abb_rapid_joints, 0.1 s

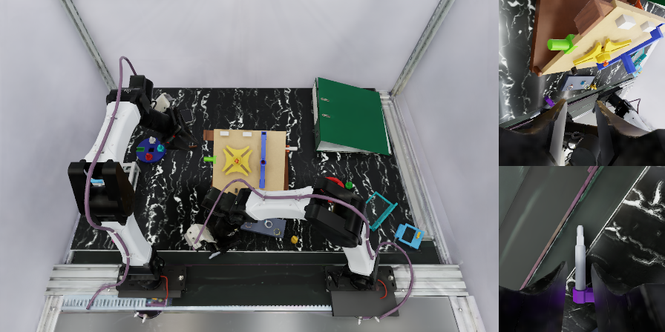R joints 68 115 74 -29 -33 -48, 89 108 31, -39 47 -79, 82 56 -7, 27. L joints 0 104 96 -68 36 -25, 355 196 210, 20 -59 -78, 28 -73 62, 33. Camera -178 10 968, 51 1 -86, 0 -100 -1
T_ROB_R: MoveAbsJ [68.1,115.3,74.3,-28.8,-33.0,-48.5], vmax, fine, tool0;
T_ROB_R: g_MoveTo 26.7;
T_ROB_L: MoveAbsJ [-0.2,104.2,96.1,-67.7,35.7,-25.1], vmax, fine, tool0;
T_ROB_L: g_MoveTo 32.5;

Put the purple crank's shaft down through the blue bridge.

T_ROB_R: MoveAbsJ [68.6,115.9,74.1,-27.7,-32.8,-48.0], vmax, fine, tool0;
T_ROB_R: g_MoveTo 25.7;
T_ROB_L: g_MoveTo 33.4;
